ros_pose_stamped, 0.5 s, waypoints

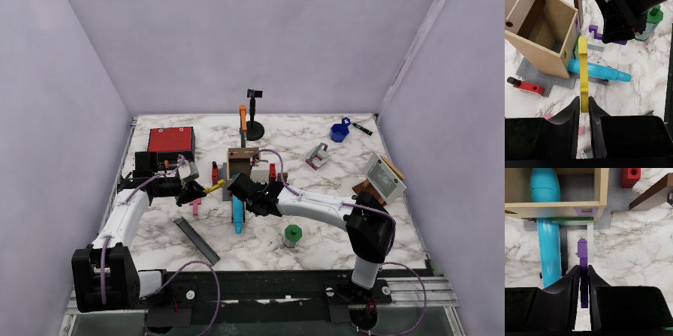R 280 10 102, 66 3 -75, 3 -100 -1, 10. L 276 181 175, 27 -88 -39, -96 -30 1, 9. Camera -158 45 954, 56 -2 -83, -2 -100 2
right_pose: {position: {x: 0.2799, y: 0.0101, z: 0.1021}, orientation: {x: -0.935, y: -0.011, z: -0.353, w: 0.010}}
right_gripper: {position: 0.0095}
left_pose: {position: {x: 0.2762, y: 0.1812, z: 0.1752}, orientation: {x: 0.672, y: -0.493, z: 0.443, w: 0.330}}
left_gripper: {position: 0.0095}

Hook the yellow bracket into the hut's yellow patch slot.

right_pose: {position: {x: 0.2847, y: 0.0077, z: 0.1080}, orientation: {x: -0.932, y: -0.009, z: -0.363, w: 0.005}}
right_gripper: {position: 0.0000}
left_pose: {position: {x: 0.2761, y: 0.1812, z: 0.1752}, orientation: {x: 0.672, y: -0.494, z: 0.443, w: 0.329}}
left_gripper: {position: 0.0000}
